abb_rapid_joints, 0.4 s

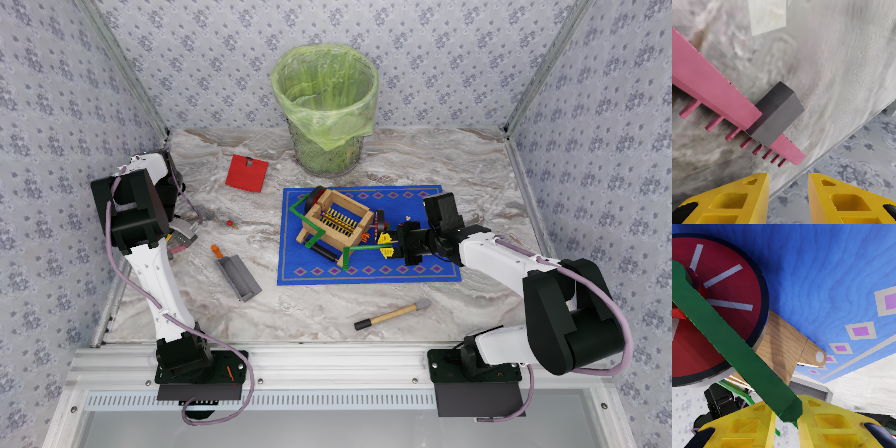R joints 17 81 36 -12 -37 105, 268 -118 86, 25 70 -67, -91 -6 -40, 10. L joints 17 138 103 -88 -29 105, 295 484 29, -60 33 -73, -78 -1 63, 18. Camera -112 -2 853, 50 0 -87, 0 -100 -1
T_ROB_R: MoveAbsJ [17.0,81.4,36.5,-11.7,-36.9,105.4], vmax, fine, tool0;
T_ROB_R: g_MoveTo 9.8;
T_ROB_L: MoveAbsJ [17.2,137.8,103.1,-87.7,-28.9,105.0], vmax, fine, tool0;
T_ROB_L: g_MoveTo 18.5;

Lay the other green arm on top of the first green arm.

T_ROB_R: MoveAbsJ [16.3,80.9,37.1,-12.9,-36.9,105.3], vmax, fine, tool0;
T_ROB_R: g_MoveTo 0.0;
T_ROB_L: MoveAbsJ [13.2,128.6,97.1,-86.5,-26.7,103.1], vmax, fine, tool0;
T_ROB_L: g_MoveTo 18.8;
